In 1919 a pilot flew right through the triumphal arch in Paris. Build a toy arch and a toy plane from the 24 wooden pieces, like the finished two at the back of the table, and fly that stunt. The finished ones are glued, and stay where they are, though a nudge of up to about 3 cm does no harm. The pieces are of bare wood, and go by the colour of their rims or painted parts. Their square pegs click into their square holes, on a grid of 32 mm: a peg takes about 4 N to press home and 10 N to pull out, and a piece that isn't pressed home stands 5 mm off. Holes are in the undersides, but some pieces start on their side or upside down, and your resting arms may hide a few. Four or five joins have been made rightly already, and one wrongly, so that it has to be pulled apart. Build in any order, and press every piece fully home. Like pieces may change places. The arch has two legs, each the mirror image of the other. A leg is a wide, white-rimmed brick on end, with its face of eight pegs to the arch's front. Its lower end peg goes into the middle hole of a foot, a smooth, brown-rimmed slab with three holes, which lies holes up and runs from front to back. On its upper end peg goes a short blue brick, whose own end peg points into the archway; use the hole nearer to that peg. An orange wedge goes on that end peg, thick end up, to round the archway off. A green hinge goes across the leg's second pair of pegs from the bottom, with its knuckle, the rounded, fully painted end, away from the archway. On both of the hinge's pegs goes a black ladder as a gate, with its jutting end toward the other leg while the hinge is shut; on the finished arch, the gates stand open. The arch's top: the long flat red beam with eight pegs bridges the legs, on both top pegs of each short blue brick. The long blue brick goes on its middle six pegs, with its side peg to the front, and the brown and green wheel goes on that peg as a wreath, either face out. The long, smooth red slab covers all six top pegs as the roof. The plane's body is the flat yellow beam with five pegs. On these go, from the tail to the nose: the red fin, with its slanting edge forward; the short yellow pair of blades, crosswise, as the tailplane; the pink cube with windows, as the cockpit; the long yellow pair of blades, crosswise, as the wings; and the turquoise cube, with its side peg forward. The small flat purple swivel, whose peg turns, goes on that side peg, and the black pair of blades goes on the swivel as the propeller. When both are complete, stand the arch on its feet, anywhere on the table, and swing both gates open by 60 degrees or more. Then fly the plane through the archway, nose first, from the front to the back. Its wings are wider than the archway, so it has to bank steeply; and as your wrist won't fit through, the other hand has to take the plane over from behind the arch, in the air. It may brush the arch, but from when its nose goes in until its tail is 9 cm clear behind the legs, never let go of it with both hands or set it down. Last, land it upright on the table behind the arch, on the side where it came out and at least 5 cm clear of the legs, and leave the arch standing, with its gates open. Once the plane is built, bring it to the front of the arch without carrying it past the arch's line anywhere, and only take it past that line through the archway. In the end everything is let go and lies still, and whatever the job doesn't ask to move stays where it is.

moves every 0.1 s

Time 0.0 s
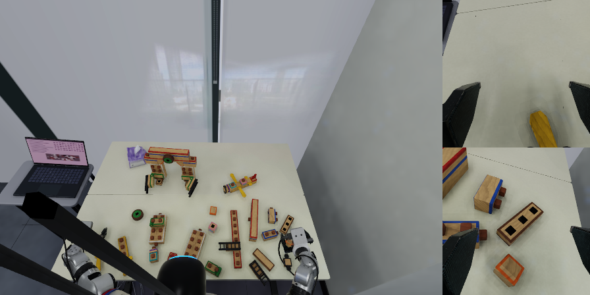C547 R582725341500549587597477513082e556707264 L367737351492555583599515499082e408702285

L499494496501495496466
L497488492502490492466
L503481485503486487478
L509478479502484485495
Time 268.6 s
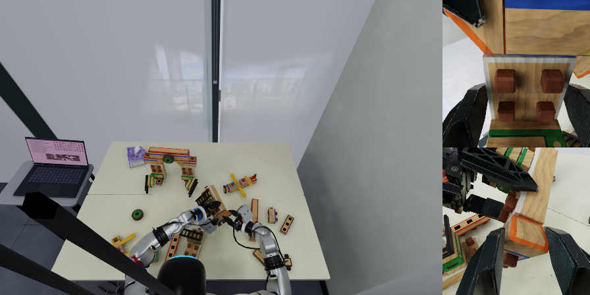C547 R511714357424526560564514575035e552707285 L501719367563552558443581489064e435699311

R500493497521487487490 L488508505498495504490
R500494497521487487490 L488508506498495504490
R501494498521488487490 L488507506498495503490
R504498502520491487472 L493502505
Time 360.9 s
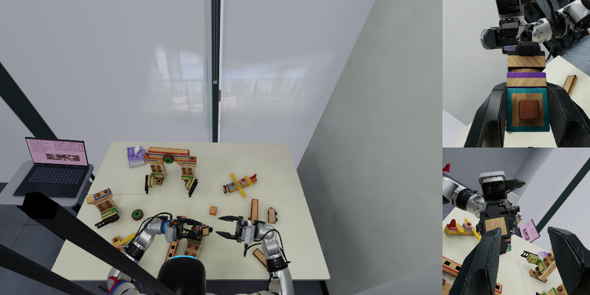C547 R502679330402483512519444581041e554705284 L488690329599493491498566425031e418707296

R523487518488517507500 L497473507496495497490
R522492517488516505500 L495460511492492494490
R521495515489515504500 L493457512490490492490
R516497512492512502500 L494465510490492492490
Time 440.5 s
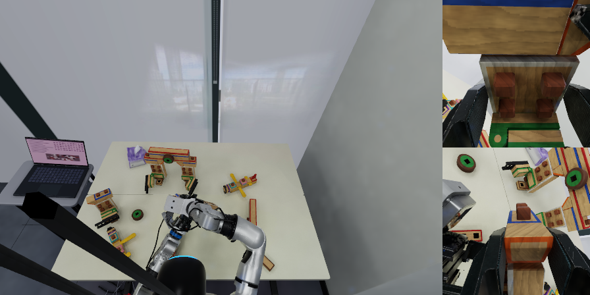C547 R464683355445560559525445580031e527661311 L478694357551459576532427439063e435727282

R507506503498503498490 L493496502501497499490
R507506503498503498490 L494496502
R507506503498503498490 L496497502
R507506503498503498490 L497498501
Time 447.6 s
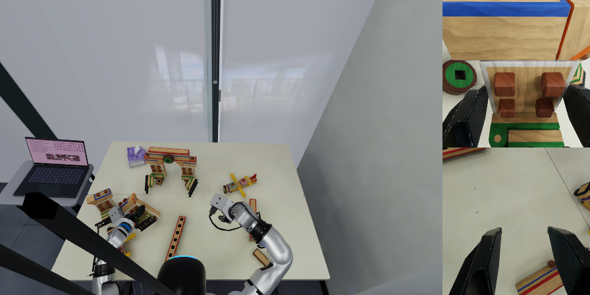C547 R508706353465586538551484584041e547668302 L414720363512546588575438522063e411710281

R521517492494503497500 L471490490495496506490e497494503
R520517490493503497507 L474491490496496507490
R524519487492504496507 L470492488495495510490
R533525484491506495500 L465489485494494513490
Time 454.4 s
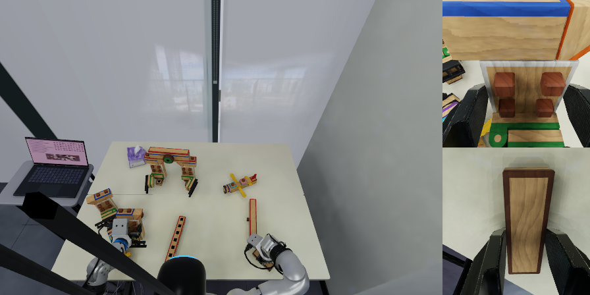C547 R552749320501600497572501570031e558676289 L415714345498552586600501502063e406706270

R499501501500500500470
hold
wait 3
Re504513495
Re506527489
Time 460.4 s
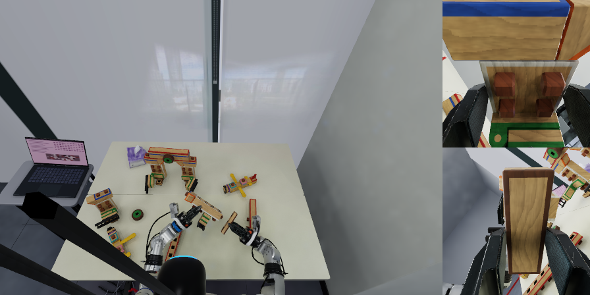C547 R512711345416468545502579561031e548714282 L485701359575462554503420441063e441724291

R499496498 L509493493503504499490
L505494496502502499490
L502497498
hold
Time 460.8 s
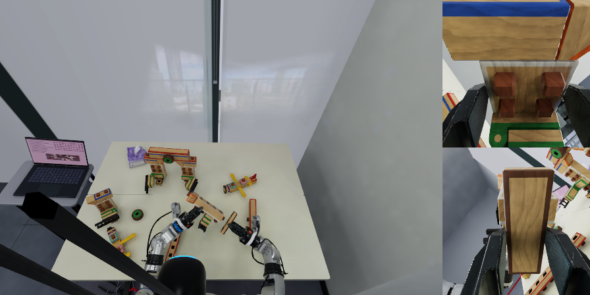C547 R512710344416467544501579562031e548714281 L488699358577461551501421439063e441724292

hold
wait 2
R498501503500499501490
R496501505
R495502506499498501490
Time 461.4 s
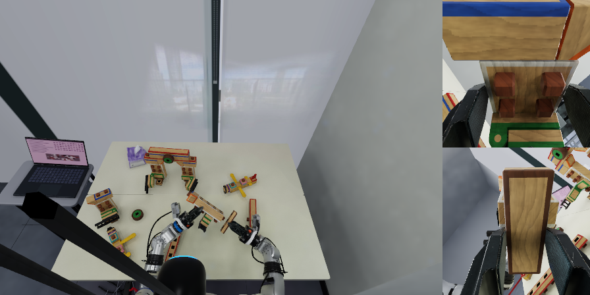C547 R511709345416466543500578562031e548714282 L488699358577461551501421439063e441724292

R494503505
R493502504
R494502502
R495502502
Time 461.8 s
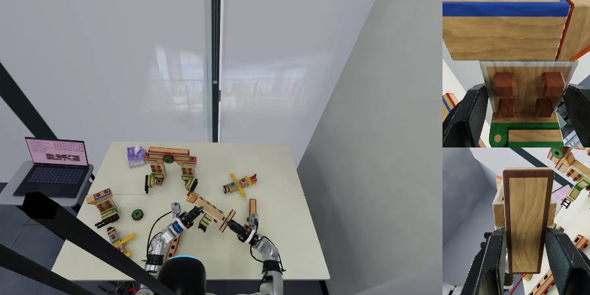C547 R510710346416466543499579561031e547714284 L488699358577461551501421439063e441724292

R496501501
R496500501
R497500501
R497500500
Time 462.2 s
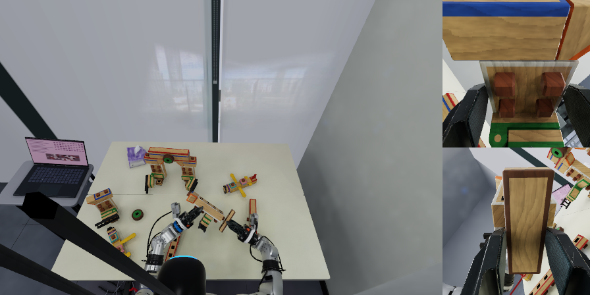C547 R510710347416466543499579561031e547714284 L488699358577461551501421439063e441724292

R497501500
hold
hold
hold
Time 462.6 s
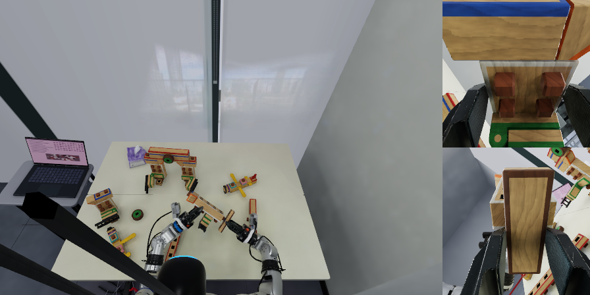C547 R509710347416467542499579561031e547714284 L488699358577461551501421439063e441724292

hold
R500499501
R499498501
R499499501
R499499501
R499499501
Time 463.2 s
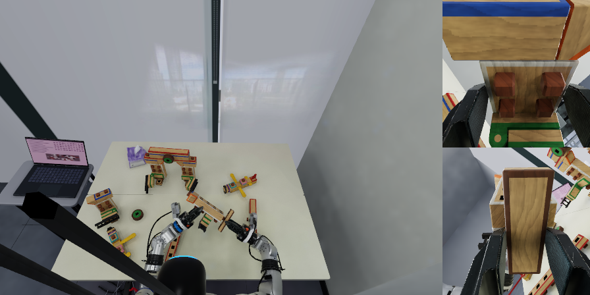C547 R509710347416467542500579561031e547714284 L488699358577461551501421439063e441724292

hold
R499499500
hold
hold
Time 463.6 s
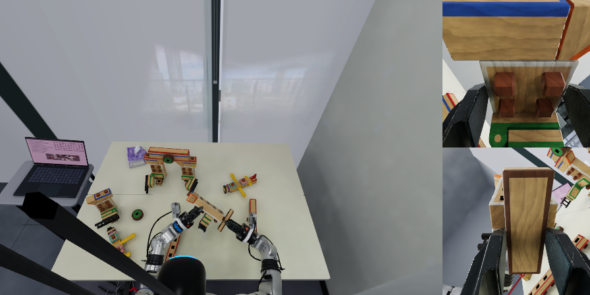C547 R508710347415467542500579561031e547714285 L488699358577461551501421439063e441724292

R500499500
R500499501
R499499501
hold
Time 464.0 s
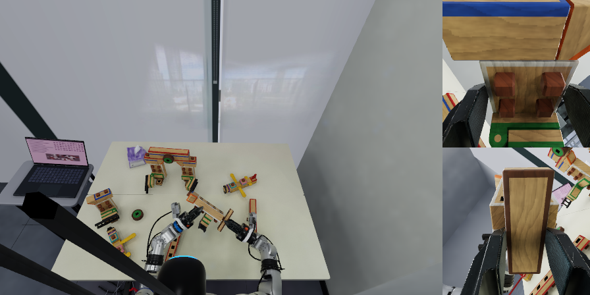C547 R508710347416467542499579561031e547714285 L488699358577461551501421439063e441724292

hold
hold
R499499501
hold
R498499501
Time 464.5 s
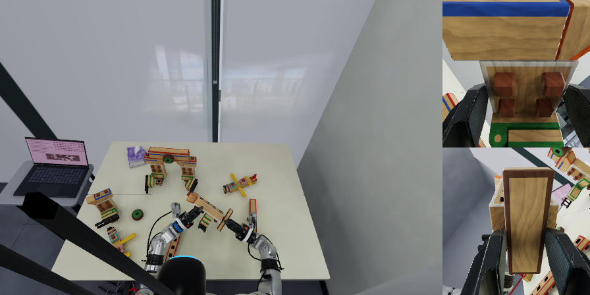C547 R508709347416467542499579561031e546714285 L488699358576461551501421439063e441724292

hold
hold
hold
hold
R498499501 L503501498500501500490
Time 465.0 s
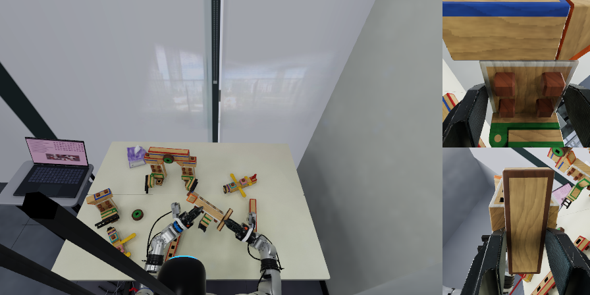C547 R508709348416467542499579561031e546714285 L488699358576461551501421439063e441724292

R496498502 L506502497499502500490
R495497502 L508503496499503501490
R496497501 L509503495499504501490
R495497500501499501490 L510504494499504501490
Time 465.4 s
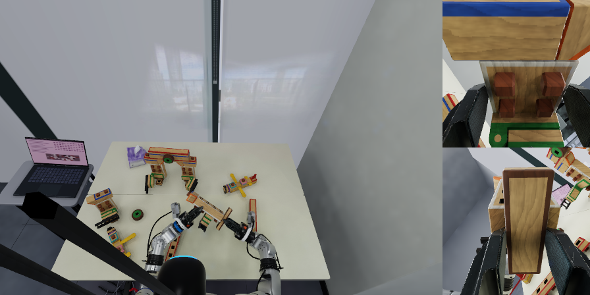C547 R507709348416467543500579561031e546714285 L488699358576461552501421439063e441724291

R495496500 L512505493499505502490
R496497500 L511504494499504502490
R497497500 L510505494499504502490
R497497500 L509505494499504502490
R497497500 L509505494499504502490
R497497500 L509505494499504502490
R497497500 L509505494499504502490
R497497500 L509505495499504502490
R497498500 L509505495499504502490
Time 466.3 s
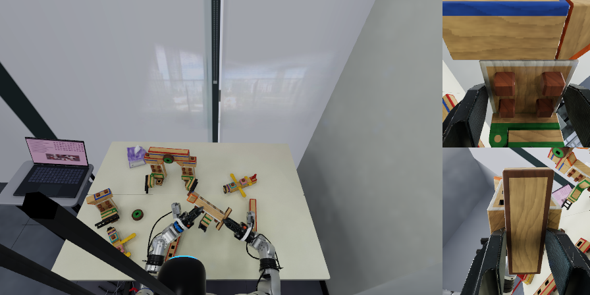C547 R506709348416466543499579561031e546715285 L488699358576460552501421438063e441724291

R497498500 L509505495499504502490
R497498500 L509505495498504502490
R497498500 L509505495498504502490
R497498500 L509505495499504502490
R497498500 L509505495499504502490
R497497500 L509505495499504502490
R497498500 L509505495498504502490
R497498500 L509505495498504502490
R497498500 L509504494499504502490
R498498500 L506503496499503501490
R499499500 L504502498499502501490
R499500500500500500490 L502501499500501500490
R500501500 L500500500500500500490
R501501500 L499500501
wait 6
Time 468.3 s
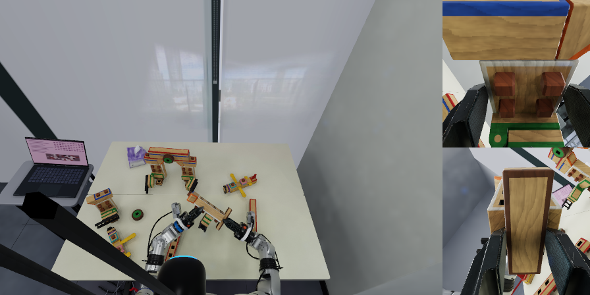C547 R507709348416466543499579561031e546715285 L488699358576460551500421439063e441724292

hold
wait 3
R500500500500500500514
R500500500500500500512
R500500500500500500509
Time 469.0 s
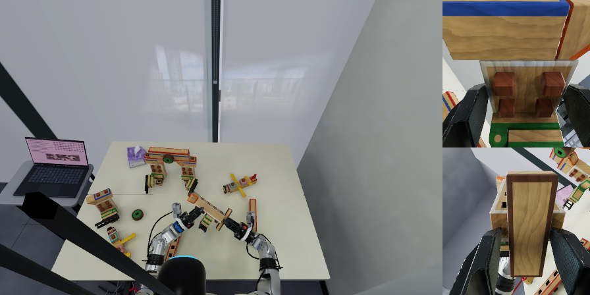C547 R506708348416465542498579562041e546715286 L488700358577461551500421439063e441724292

hold
hold
hold
hold
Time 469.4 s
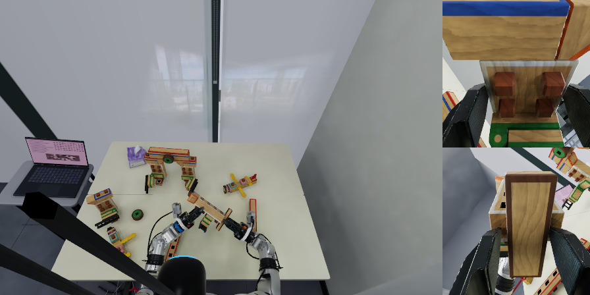C547 R506709348416466542499579561041e546715286 L488700358577461551500421439063e441724292

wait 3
R503501498
R506503497
R511505494
R513507494
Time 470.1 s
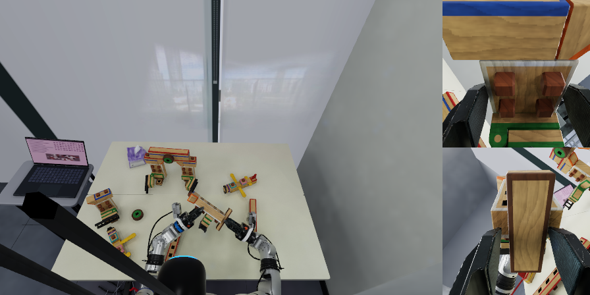C547 R508709347416465542498579561041e546714285 L488700358577461551500421439063e441724292

R511506495
R509504496
R509504495
R510505495
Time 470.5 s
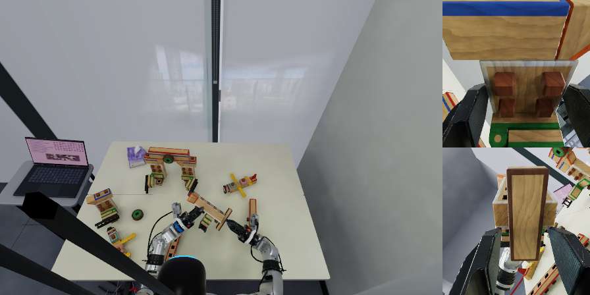C547 R510710346416465542498579561041e547714284 L488699358577461551500421439063e441724292

R510505496
R510505496
R509504496
R506503497
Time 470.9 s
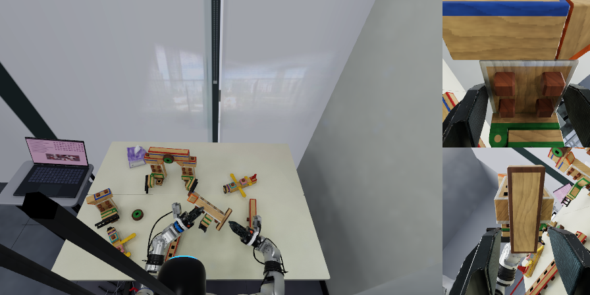C547 R513711345416465542498579561041e548713283 L488699358577461551500421439063e441724292

R504502499
R503502499
R503502499
R503502499
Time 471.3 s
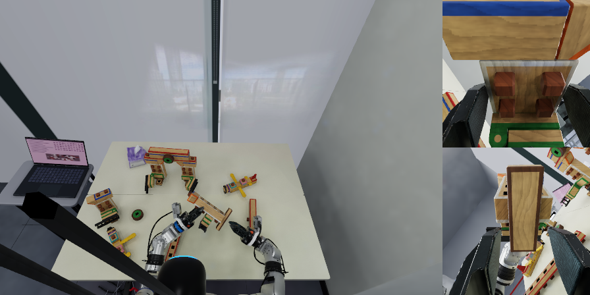C547 R513711344416466542498579561041e548713283 L488699358577461551500421439063e441724292

R502501500
hold
hold
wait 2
R505499503498503495500 L502500502503500504490
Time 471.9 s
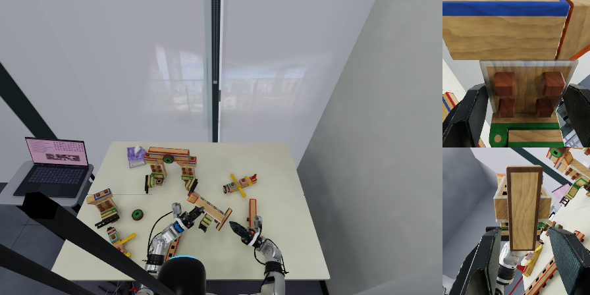C547 R514712345416467543500579561041e549713283 L488699358577461551500421439063e441724292

R510497506496507490500 L504500504507499508490
R513496507494509485500 L507503505510499513490
R514494507494510484500 L506507507511498517490
R515496506494510483500 L505509507512499518490
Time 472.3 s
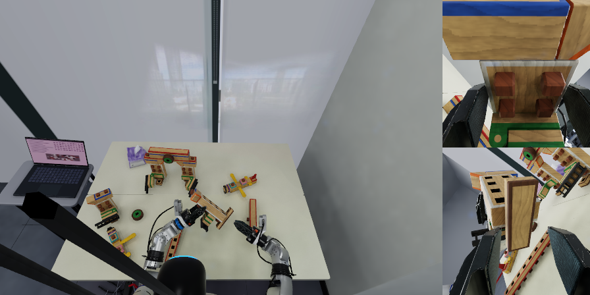C547 R519712347417484553519582555041e552710280 L490699359581464547508428431063e440722294

R516498504495511483500 L505509507513500518490
R518499503496511482500 L504511508513500518490
R519499502496510482500 L503511508513500518490
R520498502496510482500 L501512507513500518490
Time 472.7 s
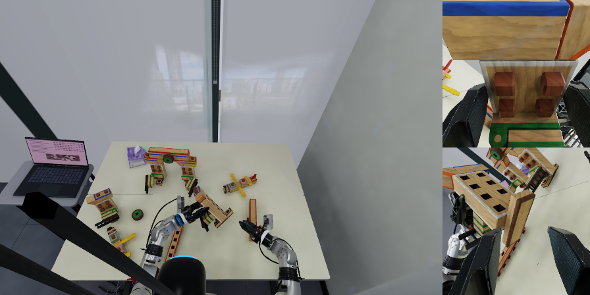C547 R527714348424510565547577544041e557705275 L492701361588475540521445419063e438718299

R521499501496511482500 L500512507513500519490
R522500500497511482500 L499513507512500519490
R523499499498511482500 L498513508512500519490
R525498499498511481500 L496513508512501519490
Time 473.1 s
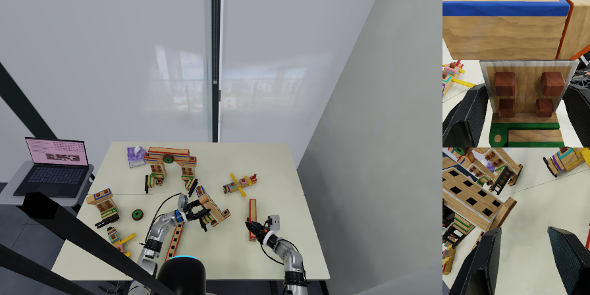C547 R535715347436528572567567533041e559701271 L493705362593487535528460413063e436714302

R526497498498512481500 L494514508512501519490
R527496497498512481500e503493490 L492515508511501520490
R528496496499512482500e502495490 L492516507511502520490
R531496496499512481500 L490517508510502520490
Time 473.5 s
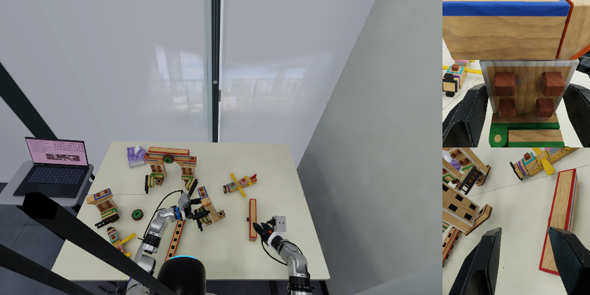C547 R545715345457544579585549520041e561697267 L492710363595506529530480407063e434709305

R533498494498513480500 L488518508510502520490
R533495494499514479500 L486523508509502520490
R533493493499514479500 L485526508509502521490
R532492493500513481500 L488519507506501514490
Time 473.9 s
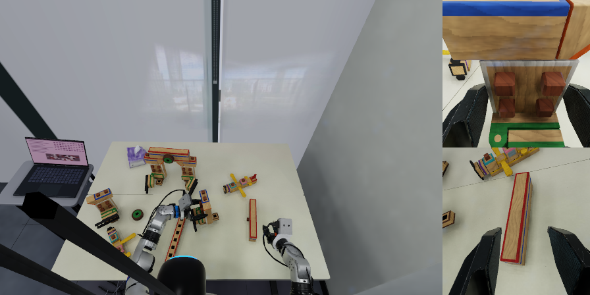C547 R556715343481554582596528505041e561694263 L489718363594524525526495404063e434706307

R529492494500511483500 L490509506503499508490
R525494494500509486500 L493501506502498502490
R516496496500506491500 L495498506502497501490
R514498497500506493500 L495497506502497501490
